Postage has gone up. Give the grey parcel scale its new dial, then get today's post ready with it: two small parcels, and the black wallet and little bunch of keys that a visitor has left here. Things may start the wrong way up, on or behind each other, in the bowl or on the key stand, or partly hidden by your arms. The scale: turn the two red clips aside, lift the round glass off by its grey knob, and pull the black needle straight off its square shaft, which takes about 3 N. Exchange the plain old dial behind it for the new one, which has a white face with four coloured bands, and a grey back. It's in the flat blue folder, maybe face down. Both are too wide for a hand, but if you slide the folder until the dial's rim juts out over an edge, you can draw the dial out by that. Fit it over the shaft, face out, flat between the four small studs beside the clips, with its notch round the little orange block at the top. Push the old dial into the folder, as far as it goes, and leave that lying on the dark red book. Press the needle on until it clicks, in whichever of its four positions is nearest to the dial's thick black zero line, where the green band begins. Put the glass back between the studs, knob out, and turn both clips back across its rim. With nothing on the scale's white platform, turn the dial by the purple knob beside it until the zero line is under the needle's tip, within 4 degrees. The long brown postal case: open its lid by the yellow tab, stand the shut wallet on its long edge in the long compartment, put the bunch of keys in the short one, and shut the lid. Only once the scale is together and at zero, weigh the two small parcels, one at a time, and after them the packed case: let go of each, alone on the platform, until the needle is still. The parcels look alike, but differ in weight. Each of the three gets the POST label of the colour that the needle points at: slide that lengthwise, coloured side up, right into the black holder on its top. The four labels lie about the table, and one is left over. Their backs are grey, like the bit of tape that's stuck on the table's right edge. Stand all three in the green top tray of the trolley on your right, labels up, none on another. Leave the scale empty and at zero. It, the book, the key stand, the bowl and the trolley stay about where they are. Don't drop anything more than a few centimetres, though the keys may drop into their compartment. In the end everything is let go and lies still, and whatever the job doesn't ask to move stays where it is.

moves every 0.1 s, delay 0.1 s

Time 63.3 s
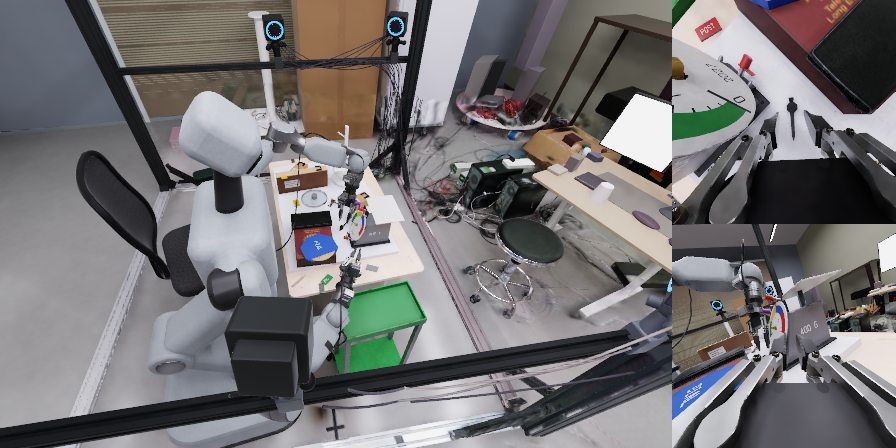C545 R521745461532487594590535474017e458728314 L506762514480592466415501552034e437664539

L494517493501501501500
L497508496501500500466e502494500
L497503496500500500466e502493501
L498499500500501500477
L499499500499501500483
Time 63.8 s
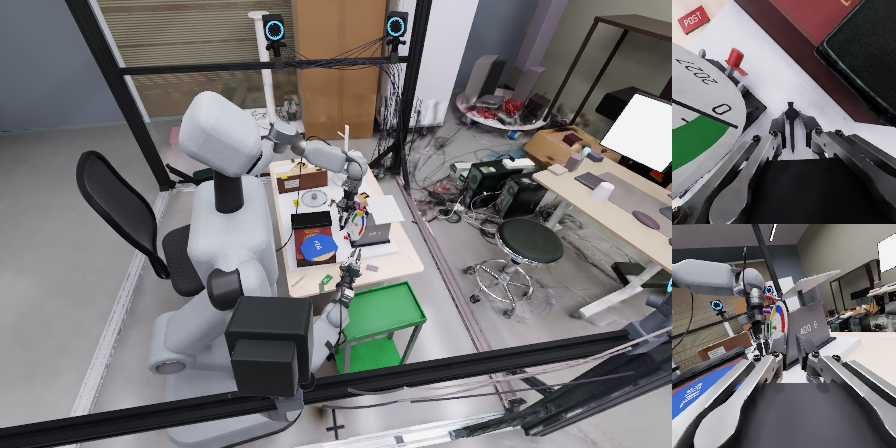C545 R521745461533487594590535474017e458728314 L505767511480592467415500552017e438664538

L499499500499500500483
L499500500500500500483
hold
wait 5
L499485499500498498490
L498470498499497496490
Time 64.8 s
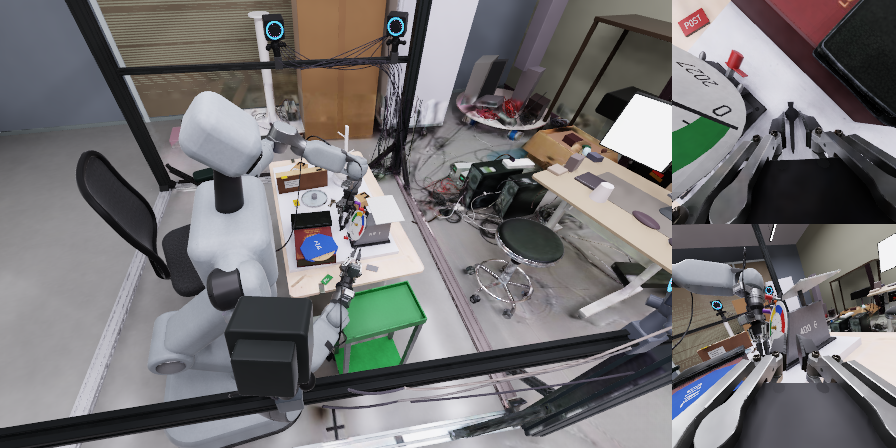C545 R521745461533487594590535474017e458728314 L505767511480592467415500553017e437664539

L499451491497492484490
L499442483496487474490
L499445479495484469490
L504454472494484467490
L504469471494484468490
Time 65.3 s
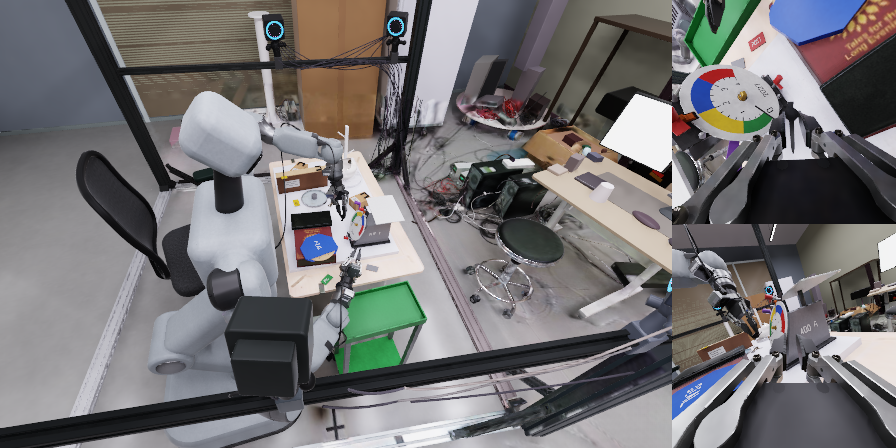C545 R521745461532487594590535474017e458728314 L506743507524589462413537531017e403654541

L504479470494484469490
L501493469494484470490
L500501470494484470490
L499514473494486474490e509490503
L499522476494488478490e534504515
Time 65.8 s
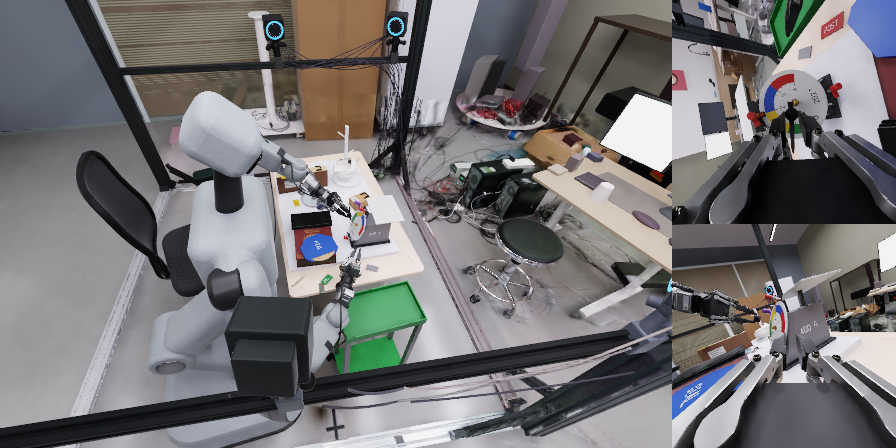C545 R521745461532487594590535474017e458728314 L513734496580553473446584503017e378646534

L502525484496494490490
L505522494
L509507504
L504502502
L502500501
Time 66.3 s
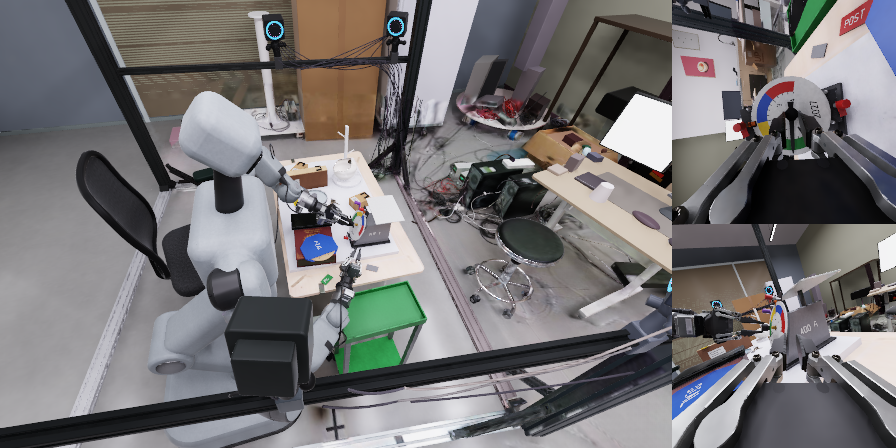C545 R521745461532487594590535474017e458728314 L515741491589540478458591496017e389648538

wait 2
L503501502
L506502503499500501490
L506503503
L507502503
L506503502
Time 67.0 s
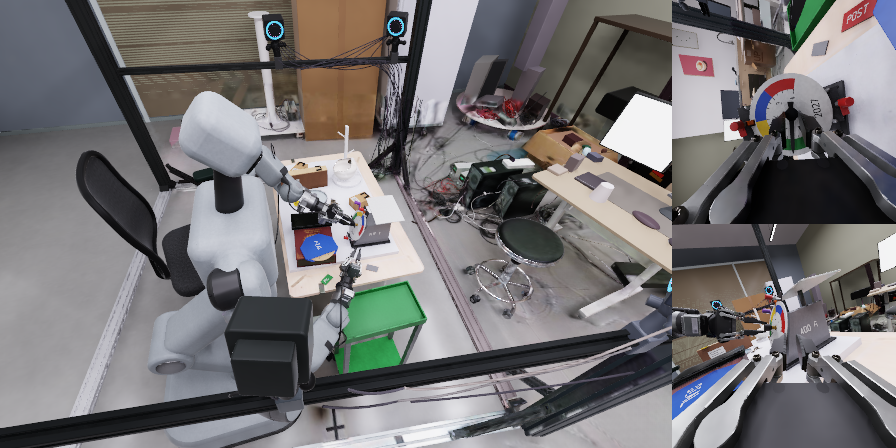C545 R521745461532487594590535474017e458728314 L517742492588541477457590495017e390649538

L507503502
L504502501
L502501501
hold
hold
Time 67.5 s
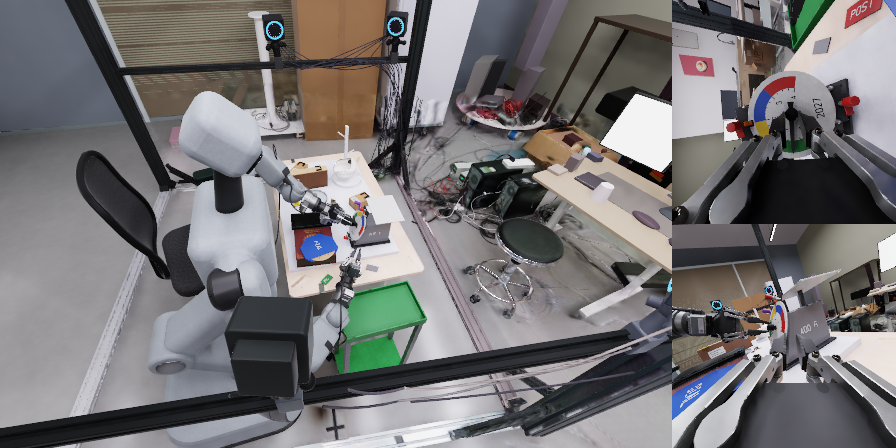C545 R521745461532487594590535474017e458728314 L519742493589541477457590495017e391650539

L504502502
L507504502
L505503502
L502502501
L502501502
L502501502
L501501502
L501501502
L501501502
L501501502
L501501502
L501501502
L501501502
L501501502
L501501502
L501501502500499500517
L501501502500499500517
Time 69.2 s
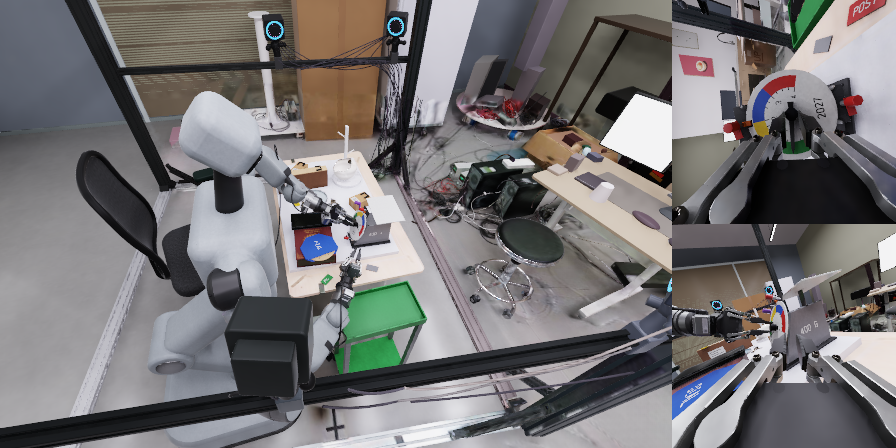C545 R521745461532487594590535474017e458728314 L520743493588541477457590495018e393651539

L501501501500499500514
hold
hold
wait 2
L488495504
L475489509499499502500
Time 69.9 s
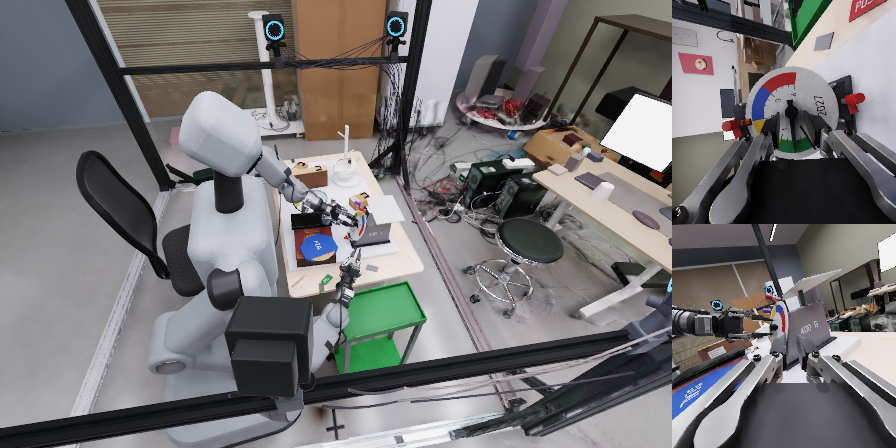C545 R521745461532487594590535474017e458728314 L520743494589540478457590494032e391650538

L468487530498492512500
L468486543496486519500
L472481551495483520507
L472486551495483521507
L473491554496484521508e484481487
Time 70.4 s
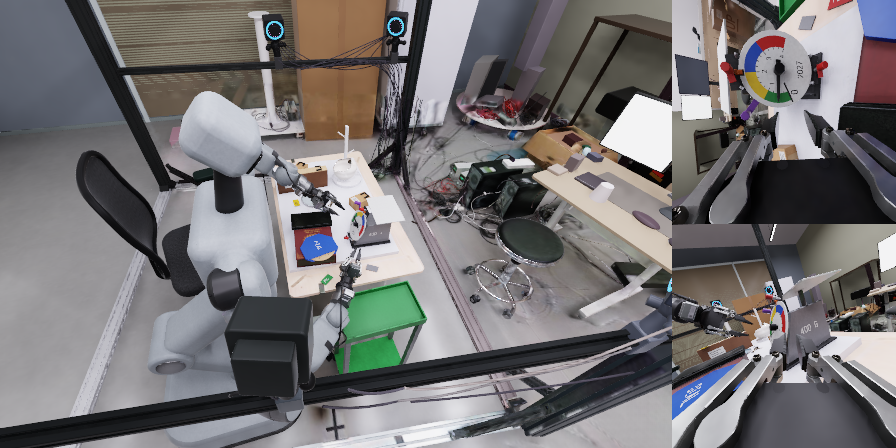C545 R521745461532487594590535474017e458728314 L503740512576564491435573477036e373640530

L473496555496484521505e495484494
L470504559497483522506
L470507559496483521500
L471511557496483521506
L471515557496483521500
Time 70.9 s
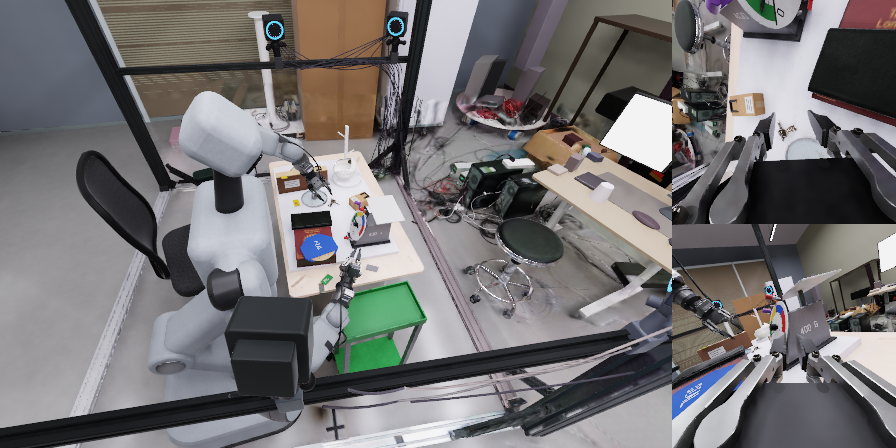C545 R521745461532487594590535474017e458728314 L488741535548588501423543452044e370636528

L472519554495483520500e527508516
L472523554496483520500e531511517
L474524546497486518500
L479522539497488514500
L484517530498491510500
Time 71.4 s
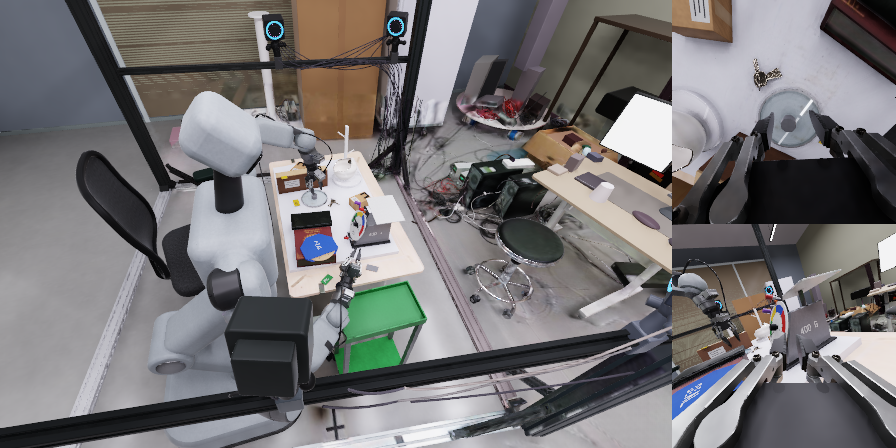C545 R521745461532487594590535474017e458728314 L473753560511599501431508428048e384643536

L488513523499493508500
L494506512499497504500
L499502506
L500499503
hold
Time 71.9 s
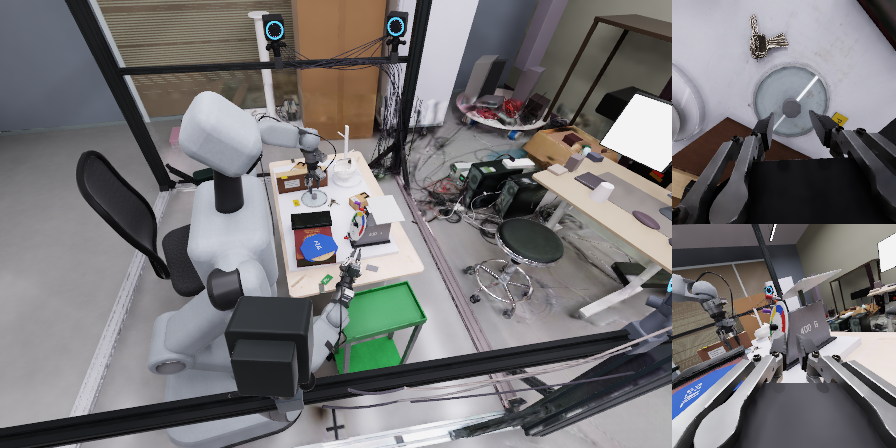C545 R521745461532487594590535474017e458728314 L469757568502600500436501423048e389648538

hold
L499510500
L499521500499502501500
L498522498
L498516501
L498508502500501500460
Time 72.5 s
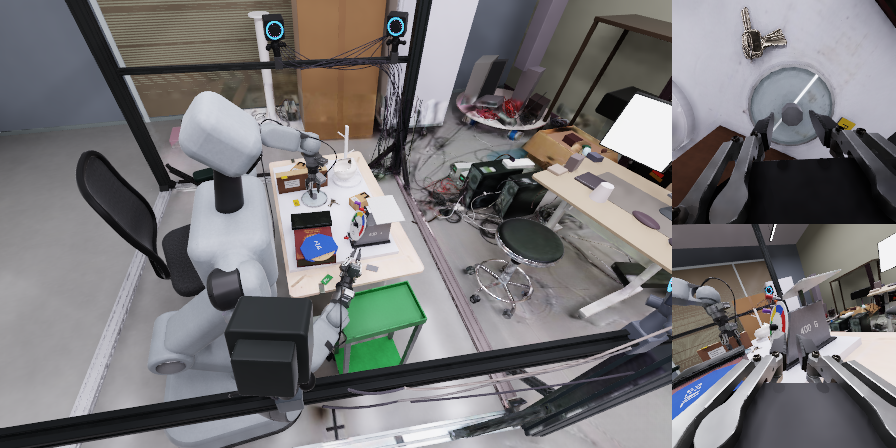C545 R521745461532487594590535474017e458728314 L469763567501600499435500424048e392650539

L498504500500501500460
L499501501500500500462
L499500501500499500471
L499500501500500500471
L499500501501500500471
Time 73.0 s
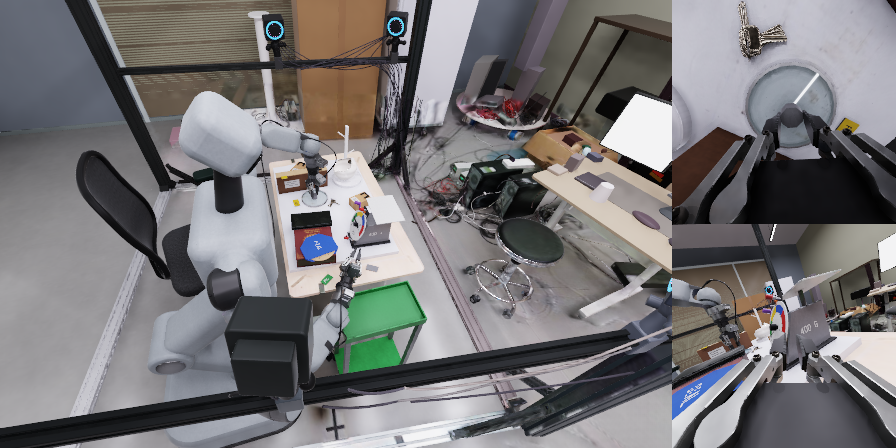C545 R521745461532487594590535474017e458728314 L469765567501600499434500425030e392650539

hold
hold
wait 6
L500488498499499499490
L502474495499498498490
L513462479497494490490
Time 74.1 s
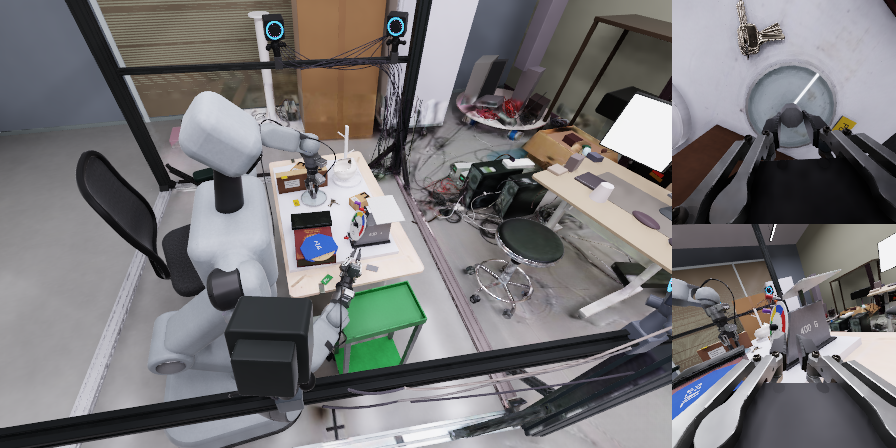C545 R521745461532487594590535474017e458728314 L468762567501600499435500424030e390648538

L524457464496490483490
L522459457496488482490
L522461453495488482490
L522463451494488481490e469469477
L523464450494488479490e470469475
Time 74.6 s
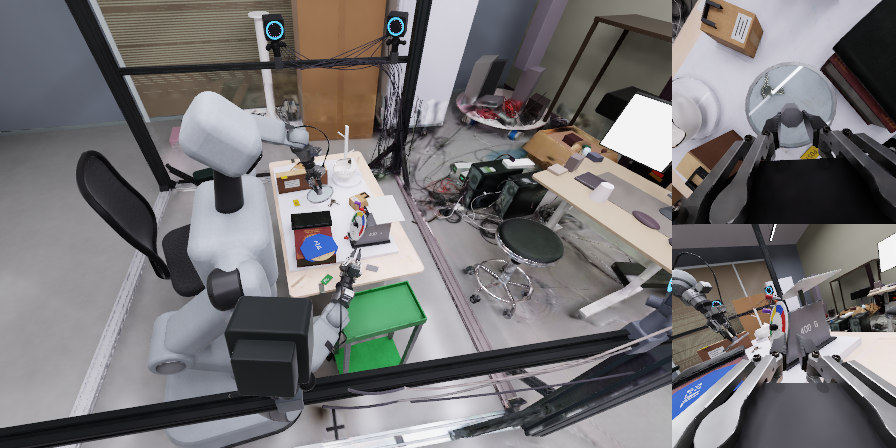C545 R521745461532487594590535474017e458728314 L478743550531595495455510411030e375636530

L521468449494488478490
L522471446492488477490
L524475443490488474490
L526479442488488473490e485495485
L525491440486487475490e501501501
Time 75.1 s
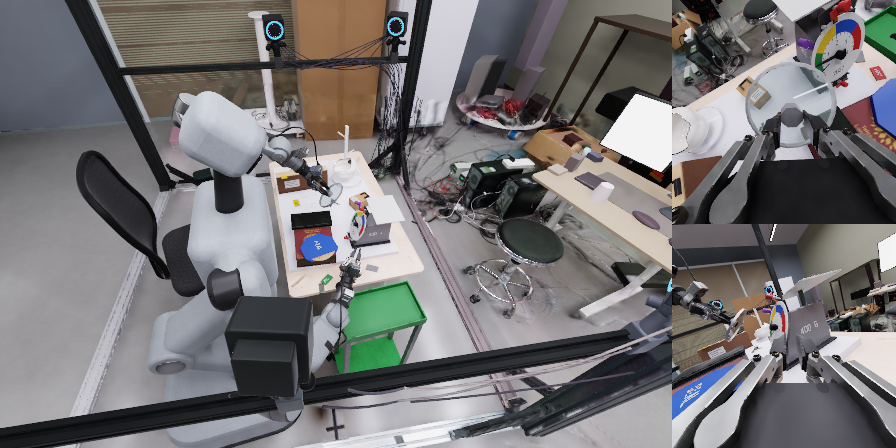C545 R521745461532487594590535474017e458728314 L491727527569572497483512402030e363629520

L524500440486487477490
L523514438486486482490
L524521439488485486490
L518520451492489492490
L512517463495493497490
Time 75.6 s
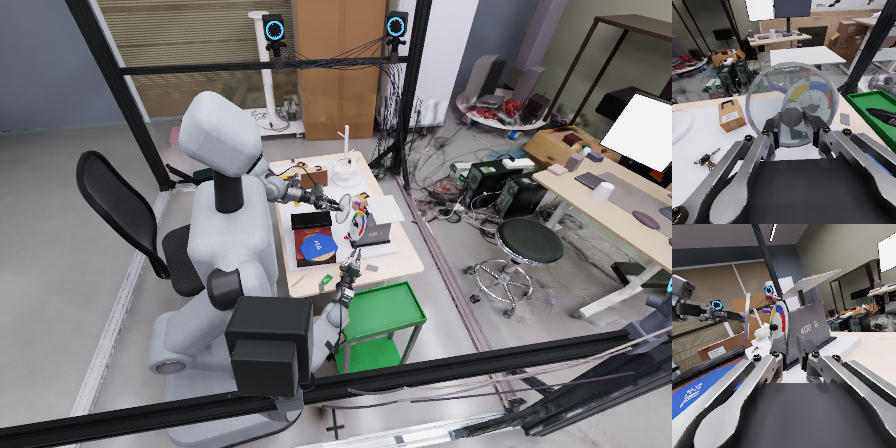C545 R521745461532487594590535474017e458728314 L504730502589544509512496401030e376639531

L510513476497493498490
L511511475497494497490
L515514483498496498490
L519518490
L519513500
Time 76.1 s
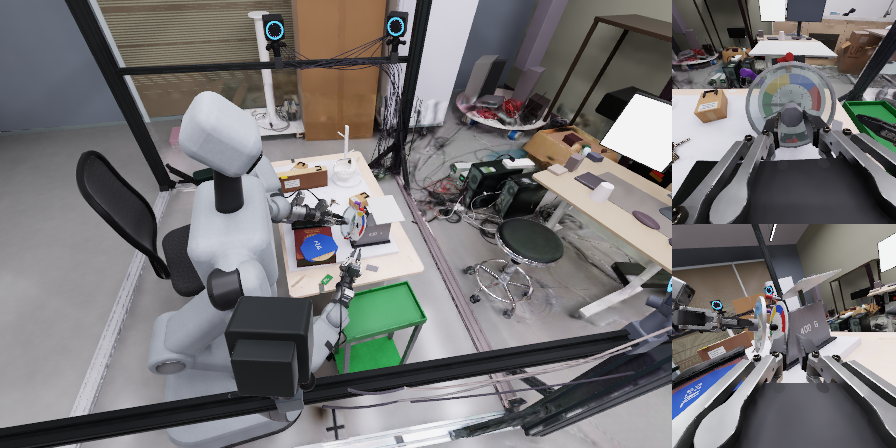C545 R521745461532487594590535474017e458728314 L509738491589541517523491403030e399656541

L517507503
L511501503
L506500502e499505499
L503499501
L502499502
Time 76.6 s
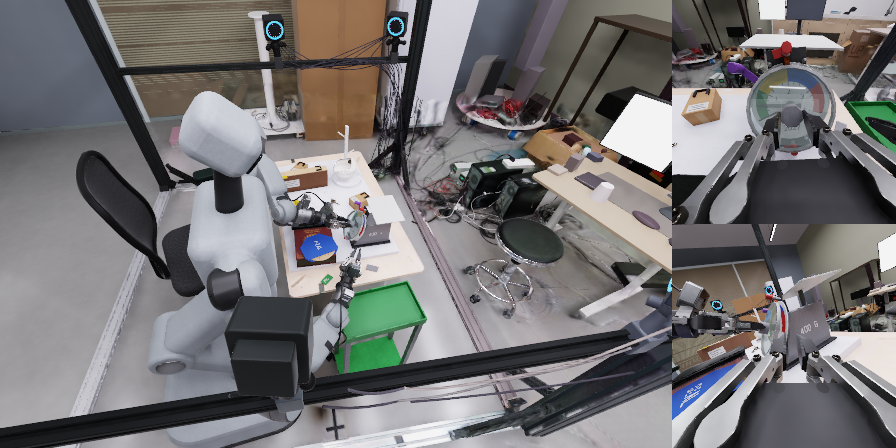C545 R521745461532487594590535474017e458728314 L514741491590541517523491403030e405660541

L502499501
L502499501
L502499501
L502499501
L502499501
L502499501
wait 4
L500498499501499494490
L500497498502499489490
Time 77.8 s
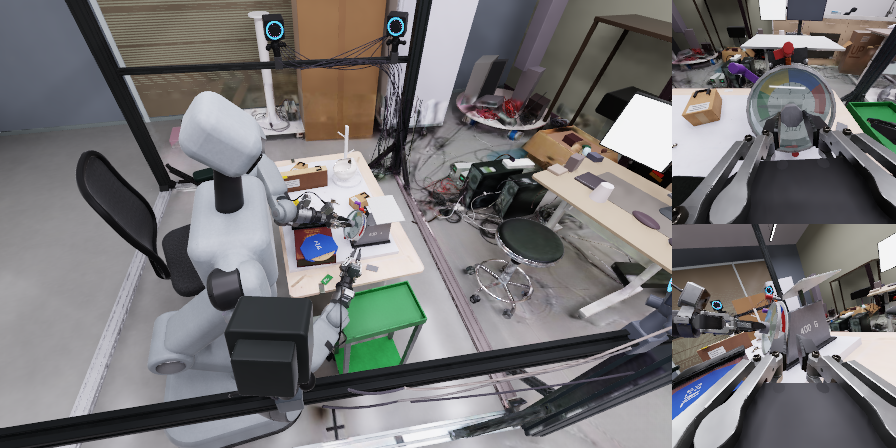C545 R521745461532487594590535474017e458728314 L514740492590541518523491403030e404660541

L498503497502500492490
L499506499502500495490
L503505500
L505506501
L506505501
